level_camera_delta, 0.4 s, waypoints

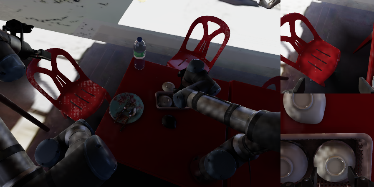R 271 897 518, -1 100 0, 100 1 2, 54. L -454 552 522, 2 88 48, 100 0 -4, 87. Camera 974, 1 85 52, 100 -1 0

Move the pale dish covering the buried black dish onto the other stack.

R400501498500500500501 L500500500500500500501
